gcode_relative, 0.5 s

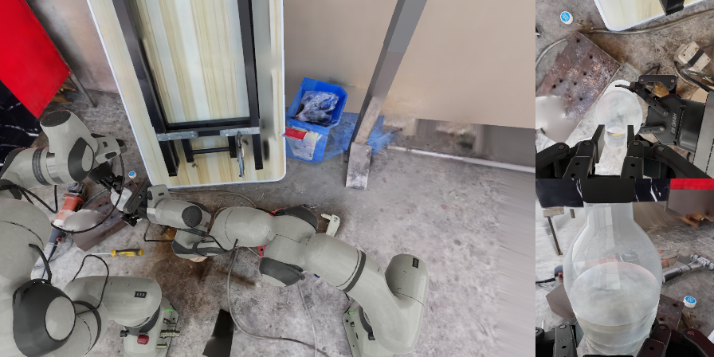R 355 495 187, 34 84 -43, 93 -37 0, 63. L 354 489 313, 0 0 -100, -25 -97 0, 27. Camera -159 -46 1240, 51 2 -86, 1 -100 -1

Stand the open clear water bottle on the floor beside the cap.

T1 G91 G1 X-3.6 Y-8.2 Z5.6 A-0.7 B0.4 C0.0 S88.2
T2 G91 G1 X6.0 Y8.7 Z-0.2 A-0.1 B0.1 C3.2 S0.0
